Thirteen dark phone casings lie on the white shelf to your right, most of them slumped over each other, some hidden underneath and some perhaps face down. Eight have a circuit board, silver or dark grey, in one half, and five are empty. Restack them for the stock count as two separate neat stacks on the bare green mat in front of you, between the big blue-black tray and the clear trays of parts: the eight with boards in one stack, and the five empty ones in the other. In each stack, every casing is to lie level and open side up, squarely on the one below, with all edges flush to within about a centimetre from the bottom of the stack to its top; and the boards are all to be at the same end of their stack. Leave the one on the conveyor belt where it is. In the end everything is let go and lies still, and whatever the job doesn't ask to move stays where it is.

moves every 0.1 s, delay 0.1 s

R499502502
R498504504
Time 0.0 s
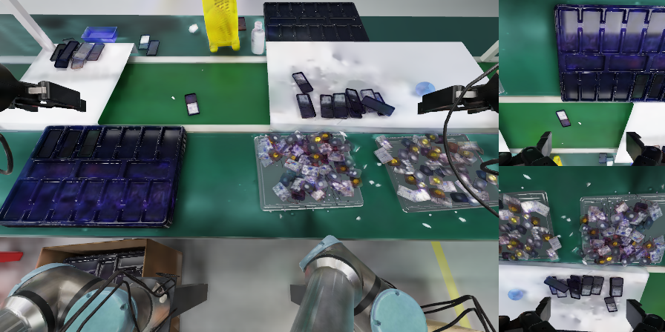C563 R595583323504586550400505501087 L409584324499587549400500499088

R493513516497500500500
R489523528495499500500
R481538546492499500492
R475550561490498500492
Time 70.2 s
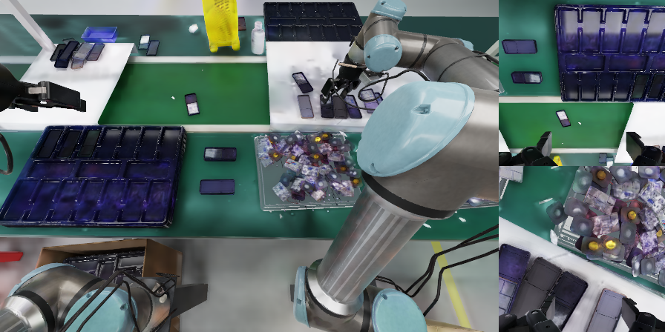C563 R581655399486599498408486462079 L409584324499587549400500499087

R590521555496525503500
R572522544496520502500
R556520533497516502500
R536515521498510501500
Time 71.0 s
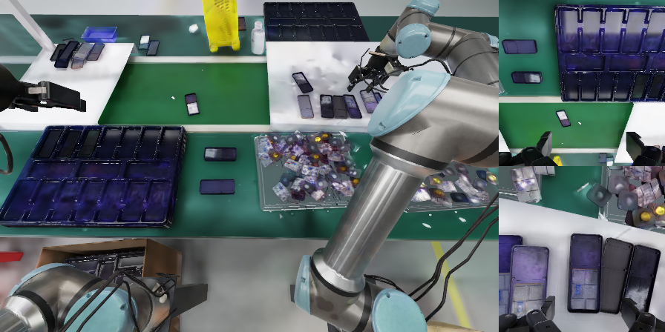C563 R608662417483598497402482489079 L409584324499587549400500499087

R502501501
hold
hold
hold
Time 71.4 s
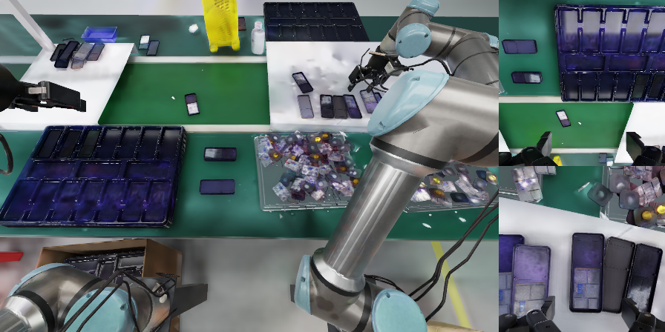C563 R609662417483598497402483489079 L409584324499587549400500499087

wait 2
R500501498
R499503497
R499509491501500499500
R498514485502501497500
R497521480503501496500
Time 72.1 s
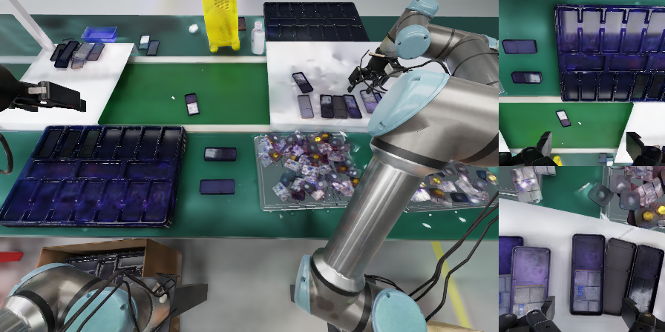C563 R609663416483598497402483489079 L409584324499587549400500499087

R497528477504501495500
R496529480503501496500
R496529484503501497500
R496522490
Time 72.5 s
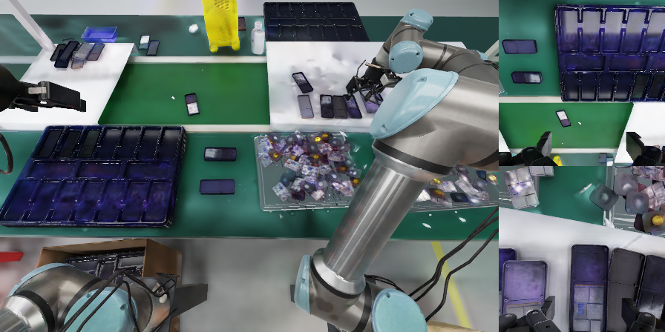C563 R609670412486599499401486490079 L409584324499587549400500499087

R497516494
R498509497
R498504499
R498501500
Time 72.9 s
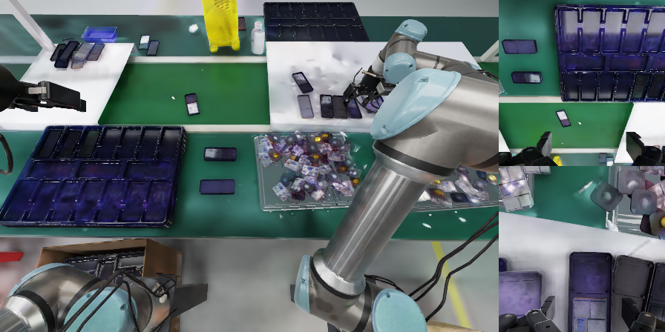C563 R608674410487599501401487491079 L409584324499587549400500499087

hold
hold
hold
hold
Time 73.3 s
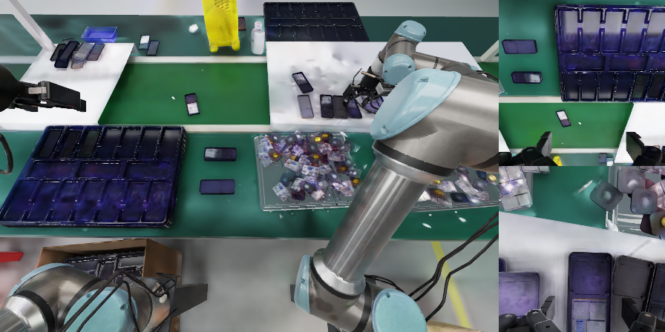C563 R608675410487599501401488490079 L409584324499587549400500499087

hold
R500500500500500500460
R501500500500500500460
R501500500500500500460
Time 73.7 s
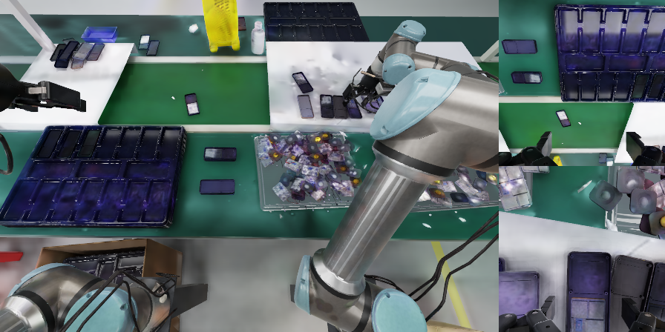C563 R608674410488599501401488490079 L409584324499587549400500499087

hold
R501500500500500500460
R501500500500500500460
R500495500500500500460
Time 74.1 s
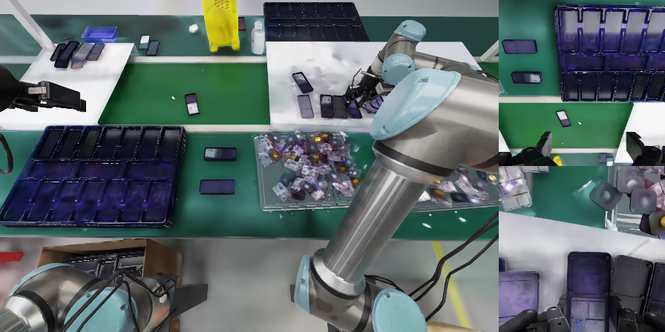C563 R608674410488599501401488490052 L409584324499587549400500499087

R500490500500500500460
R500476500
R500463500
R493456497500497500490
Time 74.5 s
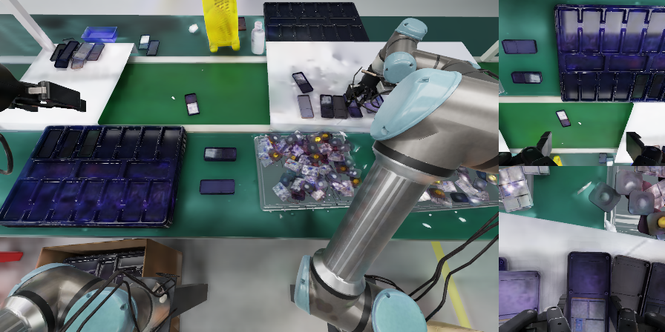C563 R608672410488599501401488490052 L409584324499587549400500499087

R487454495500495500490
R467463487501489499490
R448473481502484498490
R426484472502478498490
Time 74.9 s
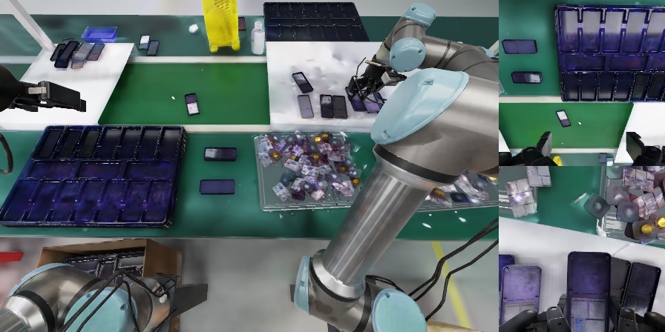C563 R605662408488599501402488486052 L409584324499587549400500499087

R410492465503473497490
R399496461503469497490
R393498459503467497490
R390499457503466497490
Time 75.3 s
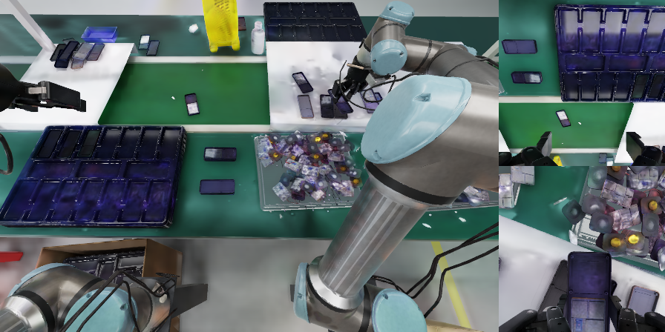C563 R585659401490599500406491466052 L409584324499587549400500499087

R388500457503465497490
R388500456503465497490
R387501456502465497490
R387501456502465497490
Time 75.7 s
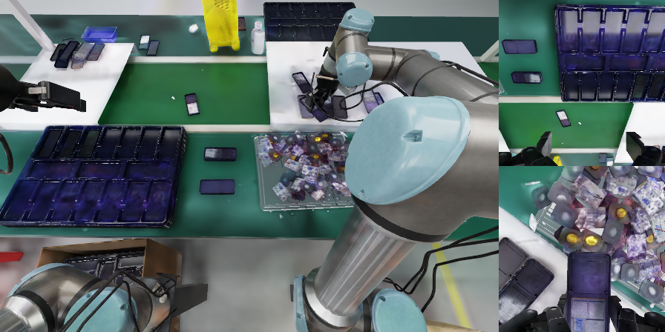C563 R558659391492600500420494440052 L409584324499587549400500499087

R387501456502465497490
R388500456502465497490
R388500456502465497490
R388500455501465497490
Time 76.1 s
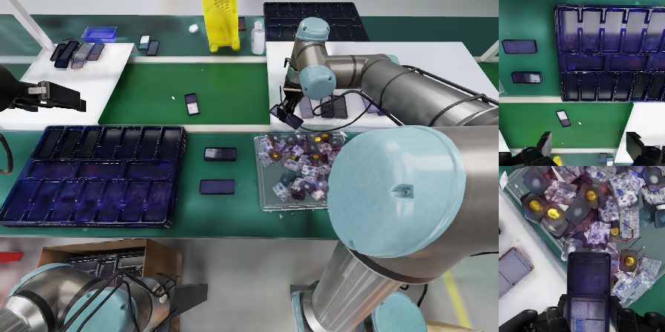C563 R531659381495600500440497420052 L409584324499587549400500499087

R387500455501465497490
R387501455501465497490
R387502456501465497490
R393509458500467497490
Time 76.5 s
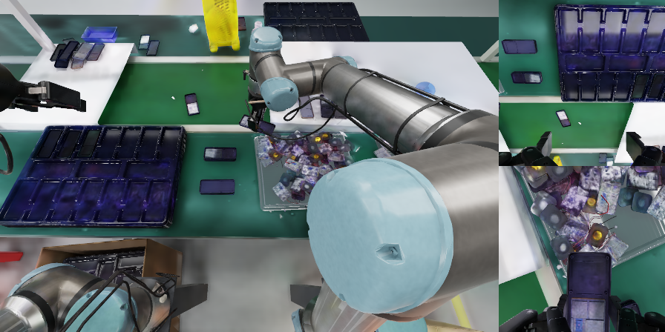C563 R504659370497600500466499406052 L409584324499587549400500499087

R399515460500469497490
R419528467500475498490
R436539474500480498490
R458549483500487499490
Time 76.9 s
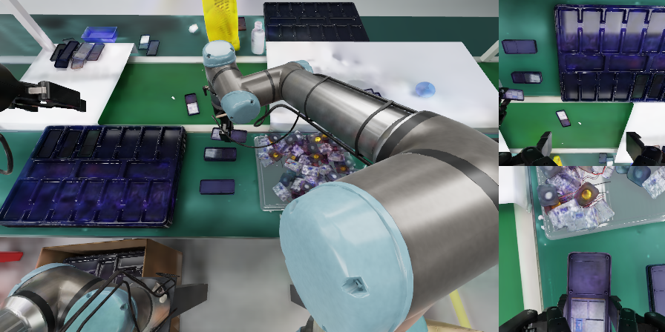C563 R481662361499600500491500400052 L409584324499587549400500499087

R474555490500492499490
R486553494500496500490
R493549496
R497539497
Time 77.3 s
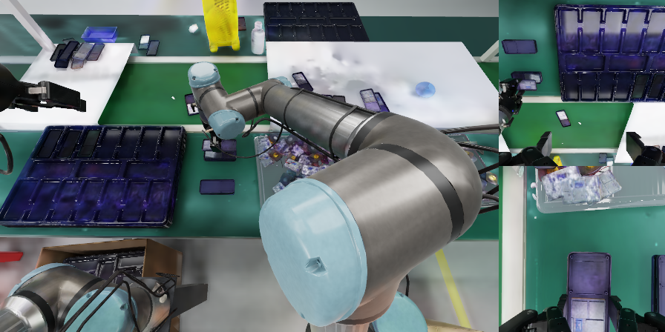C563 R473673358500600500500500400052 L409584324499587549400500499087

R498530498
R499521498
R499515498
R499510499
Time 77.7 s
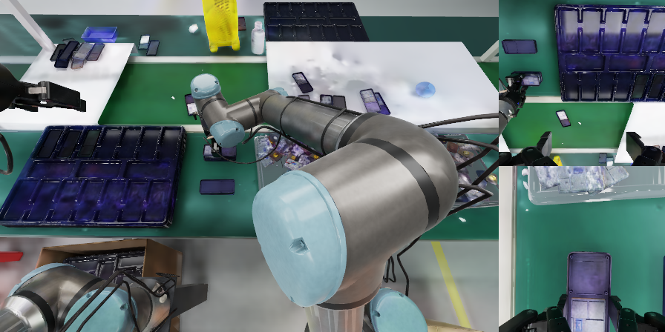C563 R472681358500600500500500400052 L409584324499587549400500499087

R499507499
R499505499
R499503499
R499503498
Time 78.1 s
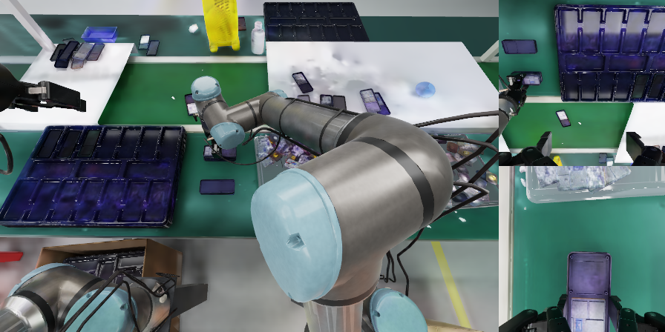C563 R472682358500600500500500400052 L409584324499587549400500499087

R499502498
R500501499
R500501499
hold
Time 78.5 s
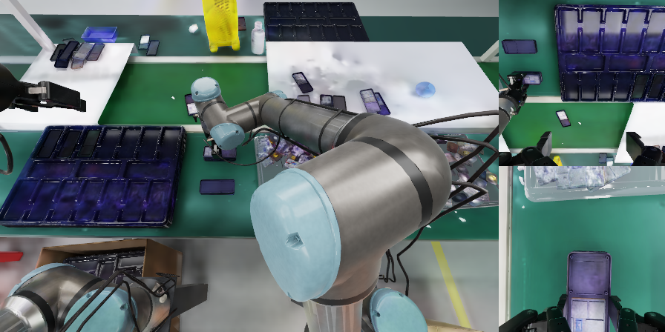C563 R472683357500600500500500400052 L409584324499587549400500499087

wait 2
R500499500500500500528
R500499500500500500528
R500496500500500500528
R500494500500500500528
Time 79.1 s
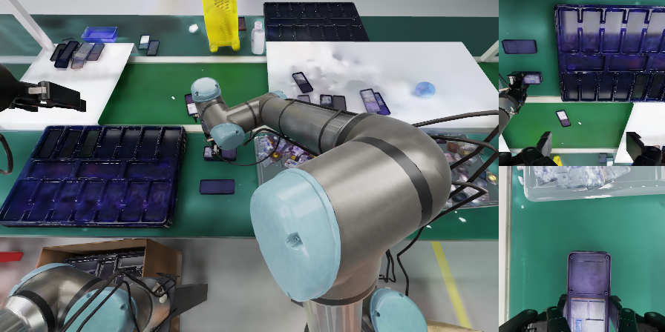C563 R472683357500600500500500400055 L409584324499587549400500499087

R500482500500500500522
R500469501500500500508
R500450502
R500436502
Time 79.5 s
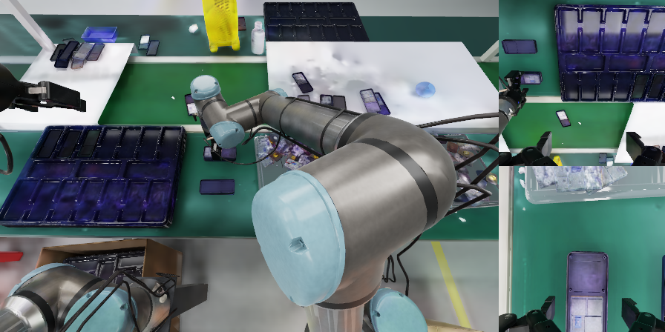C563 R472680357500600499500499400079 L409584324499587549400500499087

R509430505500502500500
R517428509501505499500
R539441518501511499500
R558453526501516498500
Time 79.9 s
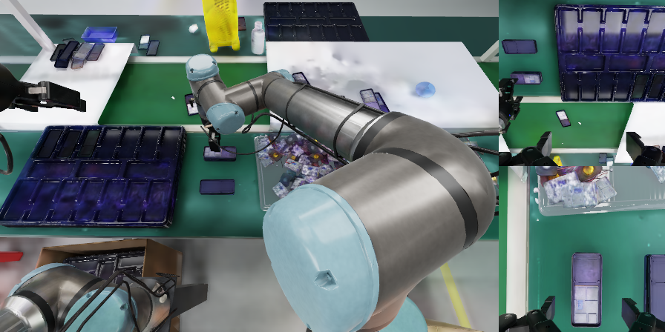C563 R474665358500600499499499400080 L409584324499587549400500499087

R578469534501522497500
R593481540501526497500
R602489544502528497500
R608494545502530497500
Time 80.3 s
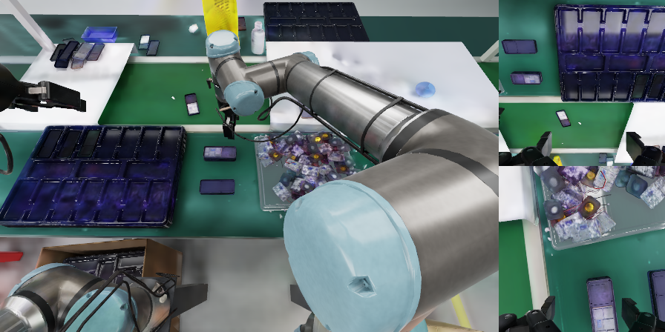C563 R490656366502600500483500402080 L409584324499587549400500499087

R610496546502530496500
R611497547502531496500
R612498548503531496500
R613498548503531496500
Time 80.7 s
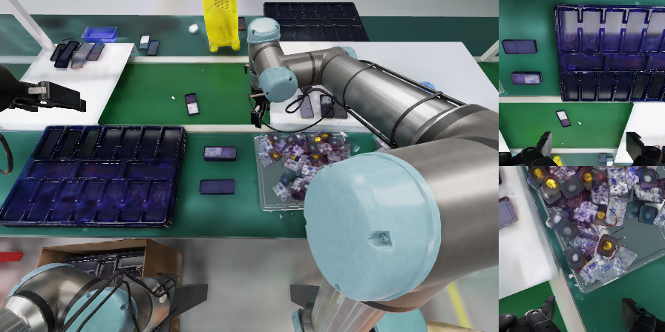C563 R516655377505600500459502409080 L409584324499587549400500499087

R613499548503531497500
R613499548503531497500
R613499548504531497500
R613499548504531497500
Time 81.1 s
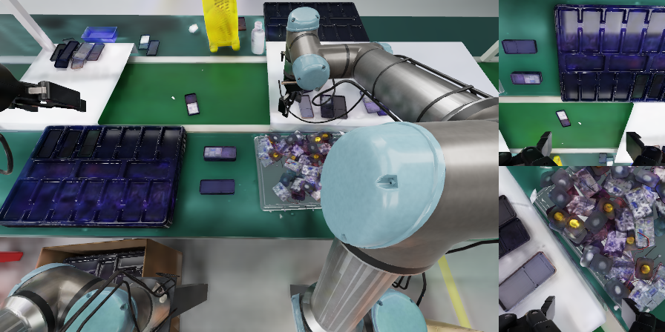C563 R542655388508600501437506423080 L409584324499587549400500499087

R613499548504531496500
R613499548504531496500
R613499548504531496500
R613499547504531497500
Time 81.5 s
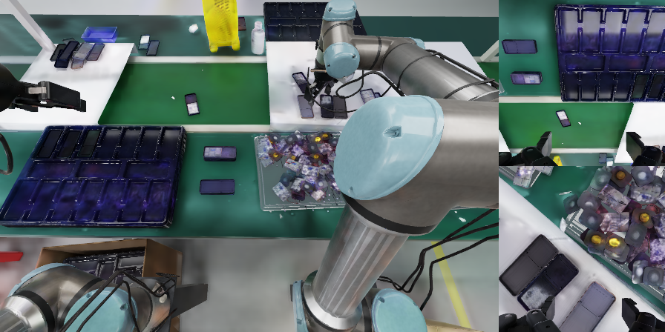C563 R569655400511599502420510441080 L409584324499587549400500499087

R613501547505531497500
R613502547505530497500
R611508546505530497500
R608514545505529497500
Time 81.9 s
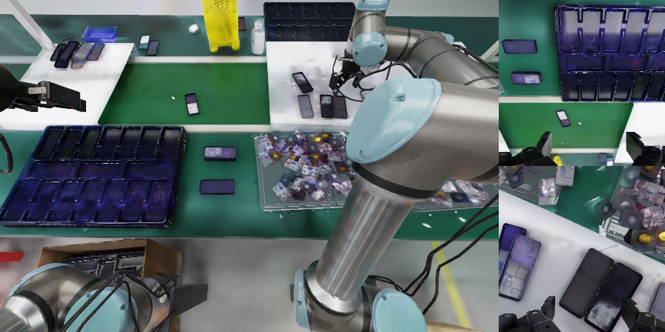C563 R596655412514599502408514464080 L409584324499587549400500499087

R594518539505525497500
R580520533504521498500
R557517523503515498500
R538512515502510499500
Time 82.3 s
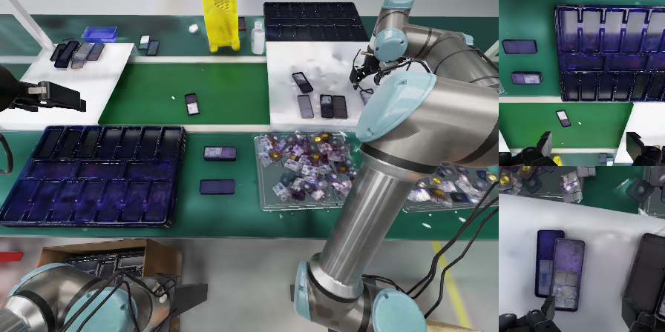C563 R618659422517599502403517485080 L409584324499587549400500499087

R522508508501506499500
R513504505501503500500
R507502502
R504500501
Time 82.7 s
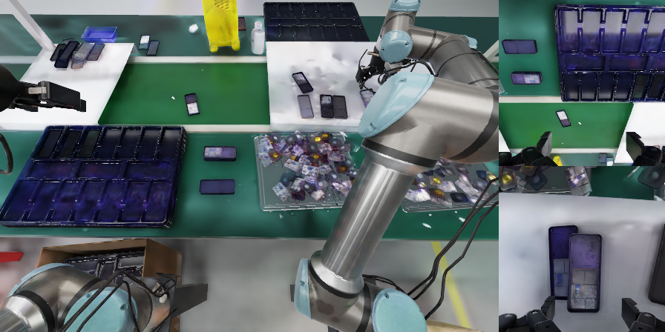C563 R625662424518598502402518492080 L409584324499587549400500499087

R503500501
R502500501
hold
hold
hold
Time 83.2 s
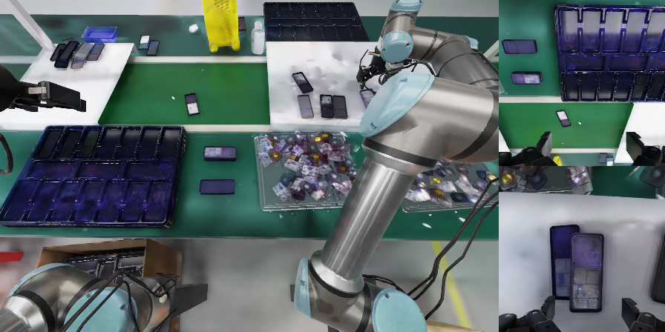C563 R626662424518598503402518492080 L409584324499587549400500499087

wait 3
R500501498
R500502497
R502508491
R504514486
R506521482
R507528479
R507530482
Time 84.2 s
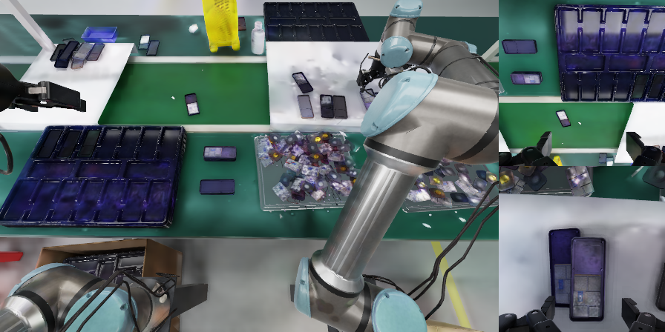C563 R627665422518598503402518492080 L409584324499587549400500499087

R507529485
R505522490
R503516494
R502510496
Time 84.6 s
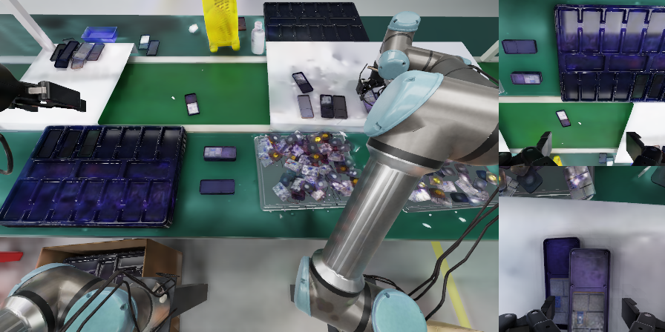C563 R628672418518598503402518492080 L409584324499587549400500499087

R501506498
R500504498
R500503499
R500502499
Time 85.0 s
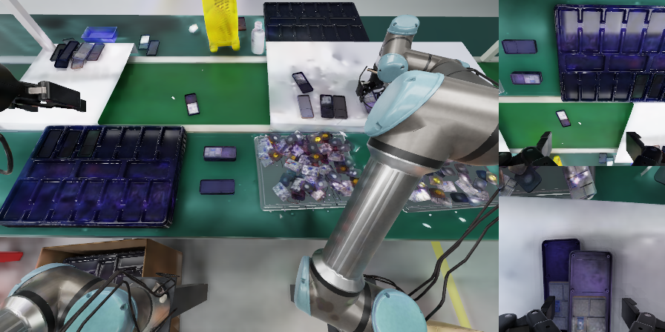C563 R629674418518598503402518492080 L409584324499587549400500499087

hold
hold
R500502499500500499460
R500502500500500499460
R500502500500500499460
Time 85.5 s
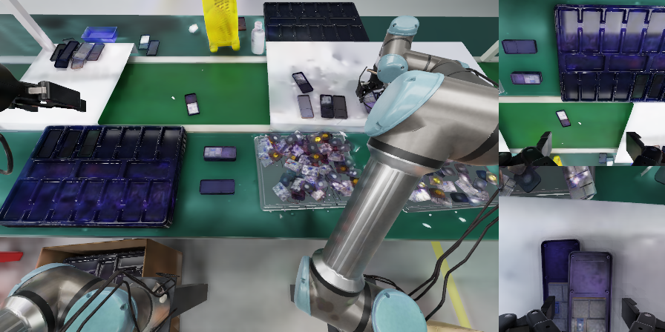C563 R629674418518598503402518492079 L409584324499587549400500499087

hold
R499500500500500500460
R499499500500500500460
R499495500500500500460
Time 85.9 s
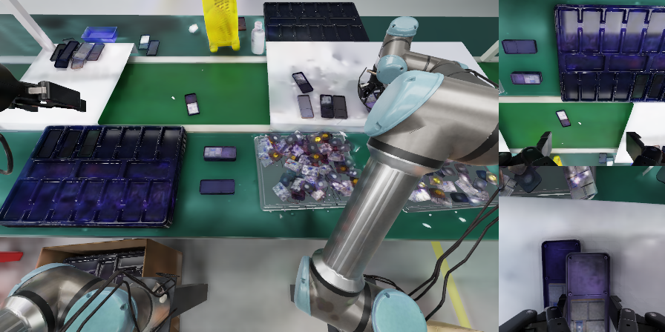C563 R629675418518598503402519492052 L409584324499587549400500499087

R499490500500500500460
R499476500
R499462500
R494453499500498500490
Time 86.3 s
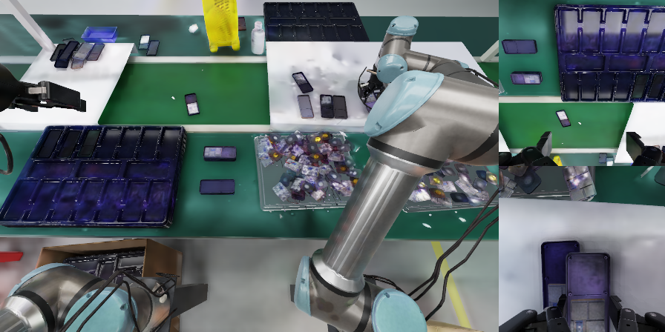C563 R629673417518598502402518492052 L409584324499587549400500499087

R487450496499496500490
R468459489498491501490
R450469482498486501490
R428480473497481502490
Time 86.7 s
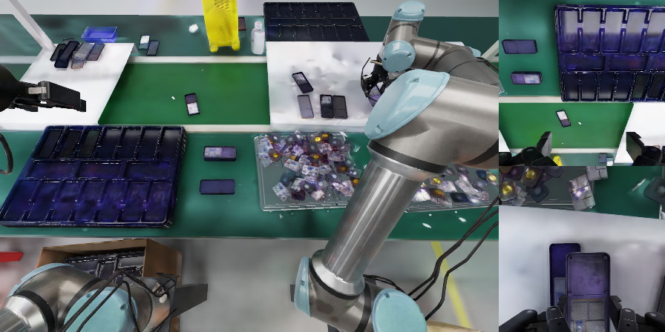C563 R625663416518598502402518489052 L409584324499587549400500499087

R412489466496476503490
R400493462496473503490
R394495459495471503490
R390496458495470503490
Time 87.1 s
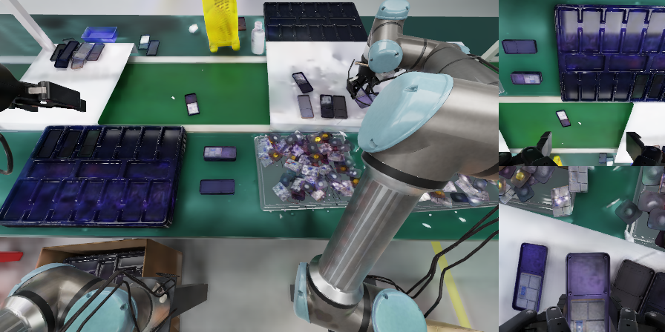C563 R606660409516599502406516471052 L409584324499587549400500499087

R389497457495470503490
R388497457496470503490
R388497457496470503490
R388497457497470503490
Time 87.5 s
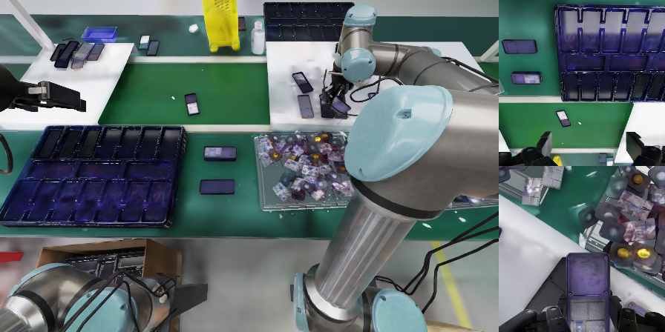C563 R579660399513599501416511448052 L409584324499587549400500499087

R388498456497470504490
R388498456497469504490
R388498456497469504490
R388498457497469504490
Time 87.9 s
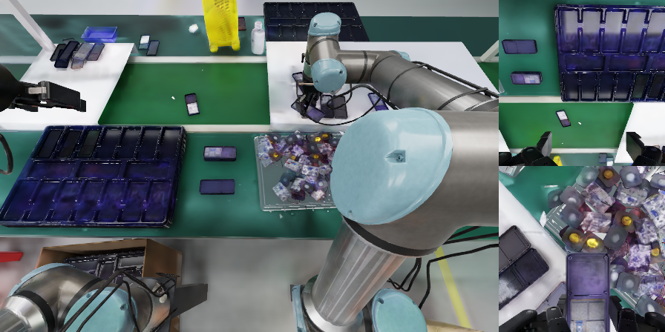C563 R552660388510600501431507428052 L409584324499587549400500499087

R388498457497469503490
R388498456497469503490
R387498456498469503490
R387498456498469504490
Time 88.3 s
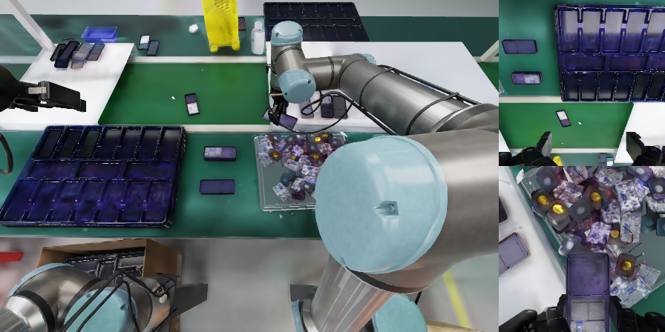C563 R525660378507600500452504412052 L409584324499587549400500499087

R387498456498470504490
R389498457499470504490
R390500457499470504490
R402508462499473503490
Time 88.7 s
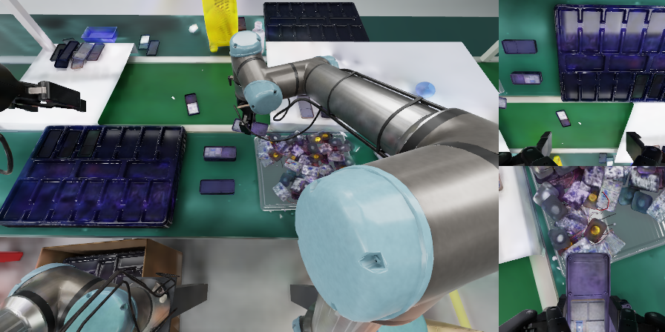C563 R498659368503600500476501403052 L409584324499587549400500499087

R413516466499476503490
R436529475499483502490
R455539483500488502490
R472545490500493501490
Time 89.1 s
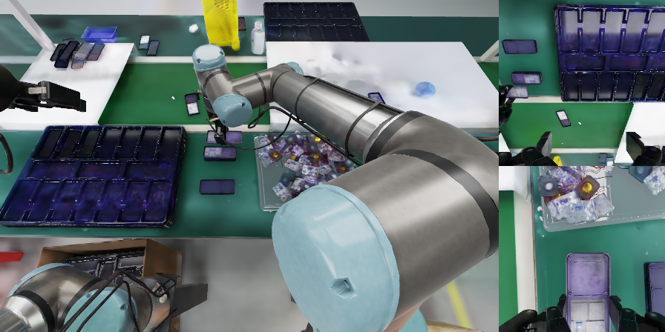C563 R477663359501600500495500400052 L409584324499587549400500499087

R485549495500496501490
R492543497
R496537499
R498527499
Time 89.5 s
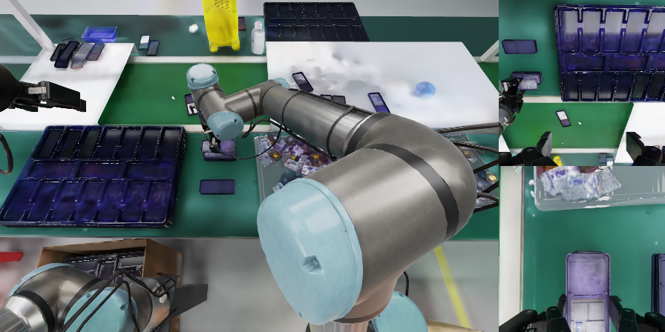C563 R472674358500600500500500400052 L409584324499587549400500499087

R499520500
R500513500
R500508500
R500504500
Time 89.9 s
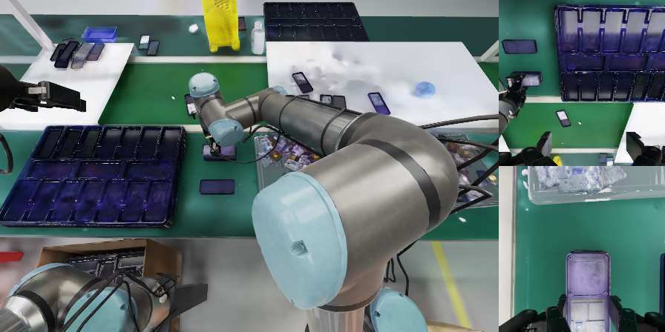C563 R472680357500600500500500400052 L409584324499587549400500499087

R500502500
hold
hold
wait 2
R500499501500500500527
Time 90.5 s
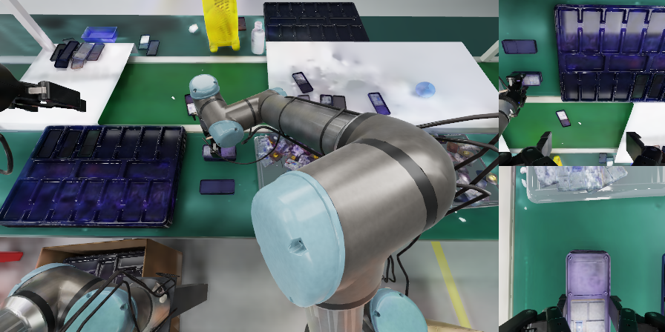C563 R472681357500600500500500400052 L409584324499587549400500499087

R500499501500500500527
R500497501500500500527
R500494501500500500527
R500482500500500500522
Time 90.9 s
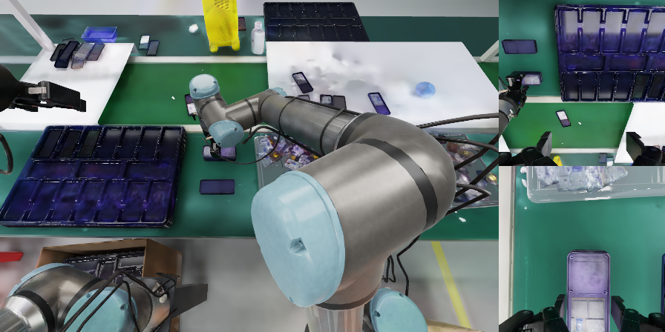C563 R472681357500600500500500400065 L409584324499587549400500499087

R500469500500500500508
R501451501
R501438501
R512434505500503500500
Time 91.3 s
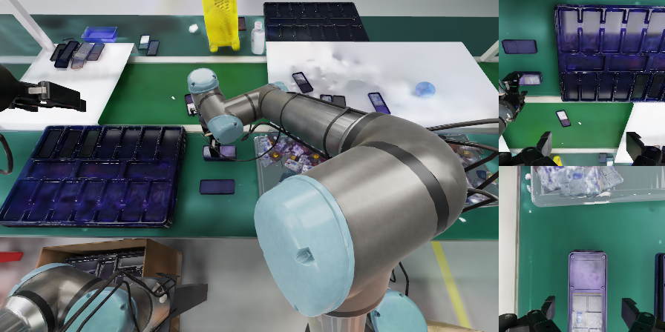C563 R472675357500600499500499400079 L409584324499587549400500499087

R522435509501505500500
R544448517501511500500
R563461524501516500500
R582475532500521500500
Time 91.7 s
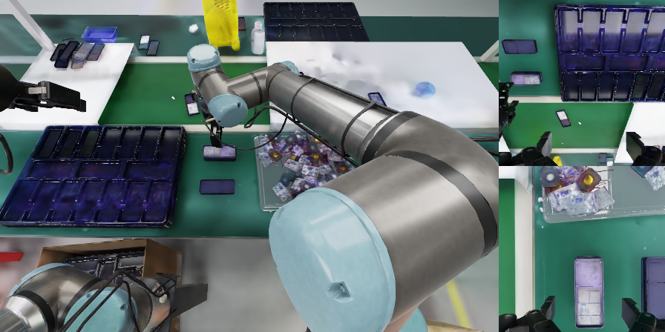C563 R477660359500600500496500400080 L409584324499587549400500499087

R596486536500524500500
R604493539500526500500
R609496541500527500500
R611498542500527500500
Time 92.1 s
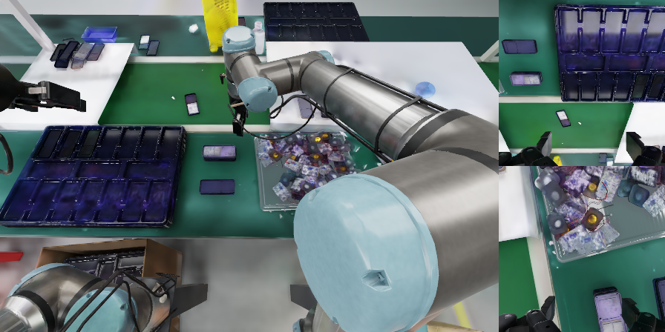C563 R498656368500600500478500402080 L409584324499587549400500499087

R612498542500528500500
R613499542500528500500
R613499542500528500500
R613499542500528500500
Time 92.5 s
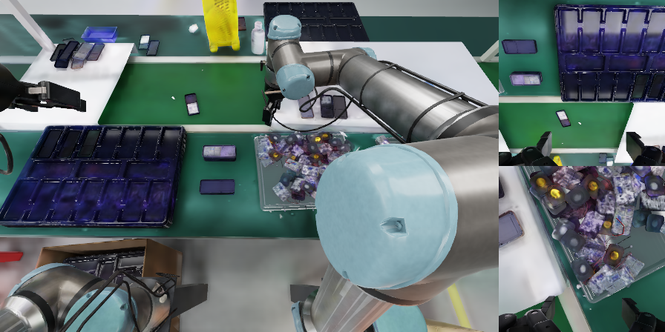C563 R525655379500600499456500410080 L409584324499587549400500499087

R613499542500528500500
R613500542500528500500
R613499542500528500500
R613500543500528500500
